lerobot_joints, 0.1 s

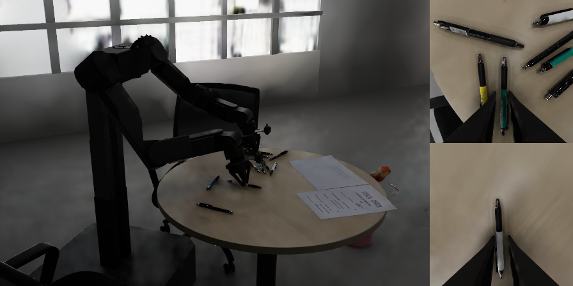R joints -38 0 49 -68 -23 -52 78, 515 -31 16, 32 -4 -95, -13 -99 0, 22. L joints 28 -40 -42 89 48 23 -68, 467 292 18, 33 -3 -94, -12 -99 -1, 22. Camera 993 -1665 797, -32 88 -34, 94 34 0
{"right_j1.pos": -37.5, "right_j2.pos": 0.3, "right_j3.pos": 49.4, "right_j4.pos": -68.3, "right_j5.pos": -22.6, "right_j6.pos": -52.2, "right_j7.pos": 77.9, "right_grip.pos": 22, "left_j1.pos": 27.9, "left_j2.pos": -40.0, "left_j3.pos": -42.1, "left_j4.pos": 88.6, "left_j5.pos": 48.3, "left_j6.pos": 22.8, "left_j7.pos": -67.7, "left_grip.pos": 22}

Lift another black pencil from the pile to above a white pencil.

{"right_j1.pos": -39.6, "right_j2.pos": 2.5, "right_j3.pos": 50.6, "right_j4.pos": -73.1, "right_j5.pos": -20.8, "right_j6.pos": -53.5, "right_j7.pos": 82.7, "right_grip.pos": 23, "left_j1.pos": 29.5, "left_j2.pos": -40.2, "left_j3.pos": -42.1, "left_j4.pos": 92.2, "left_j5.pos": 47.8, "left_j6.pos": 25.0, "left_j7.pos": -70.8, "left_grip.pos": 23}
